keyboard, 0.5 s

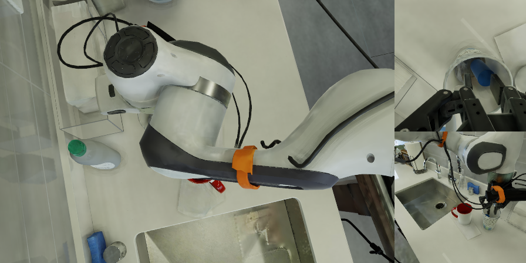R -80 757 180, 1 100 3, 83 1 -55, 26. Camera 889, 0 99 17, 100 0 0

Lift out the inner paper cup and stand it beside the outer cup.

> f4 x1
